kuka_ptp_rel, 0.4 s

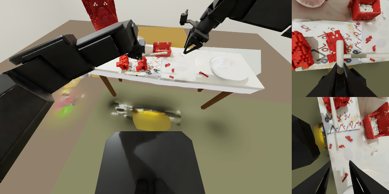R joints -93 41 95 -76 -88 37 67, 638 -181 163, 13 29 -95, 96 -29 4, 44. L joints 69 -23 -71 94 76 59 -68, 649 57 104, 38 -24 -89, -13 -97 21, 14. Torso joints 260. Base. Camera 219 27 397, 50 -1 -87, 0 -100 1

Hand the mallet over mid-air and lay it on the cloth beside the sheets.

R: PTP_REL {A1 10.66, A2 2.32, A3 -0.07, A4 -13.24, A5 6.91, A6 -24.39, A7 -10.94}
R: GRIP(38.7)
L: PTP_REL {A1 0.25, A2 -12.16, A3 1.13, A4 -1.54, A5 1.62, A6 -14.96, A7 -0.65}
L: GRIP(0.0)
